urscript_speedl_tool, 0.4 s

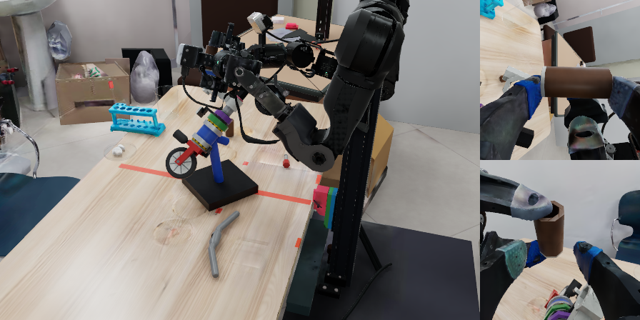R -45 434 1082, -94 -9 -34, -35 23 91, 41. L -65 430 1070, -35 24 91, 24 -91 34, 54. Camera 776, 0 55 84, 100 0 0

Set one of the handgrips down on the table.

speedl(in_tool([-0.003, -0.001, 0.027, 0.00, -0.01, 0.00]), a=5) # right
rq_move(141) # right
speedl(in_tool([0.000, 0.000, 0.000, 0.00, 0.00, 0.00]), a=5) # left
rq_move(219) # left
